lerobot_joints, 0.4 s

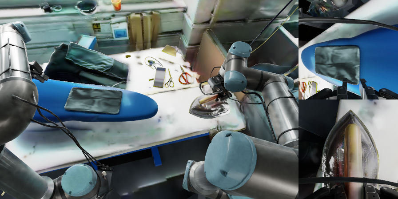R joints 75 -98 116 -108 -90 47, 433 -285 197, -1 0 -100, 88 48 -1, 30. L joints 121 -77 82 -74 -119 38, 422 566 290, -2 -58 -82, 1 82 -58, 26. Camera -126 40 972, 56 2 -83, 5 -100 1
{"right_j1.pos": 75.0, "right_j2.pos": -97.6, "right_j3.pos": 116.1, "right_j4.pos": -107.9, "right_j5.pos": -90.3, "right_j6.pos": 46.7, "right_grip.pos": 34, "left_j1.pos": 121.3, "left_j2.pos": -76.8, "left_j3.pos": 82.3, "left_j4.pos": -74.3, "left_j5.pos": -119.0, "left_j6.pos": 38.0, "left_grip.pos": 29}

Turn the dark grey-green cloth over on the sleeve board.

{"right_j1.pos": 75.0, "right_j2.pos": -95.7, "right_j3.pos": 119.6, "right_j4.pos": -113.3, "right_j5.pos": -90.3, "right_j6.pos": 46.7, "right_grip.pos": 0, "left_j1.pos": 121.3, "left_j2.pos": -76.8, "left_j3.pos": 82.3, "left_j4.pos": -74.3, "left_j5.pos": -119.0, "left_j6.pos": 38.0, "left_grip.pos": 30}
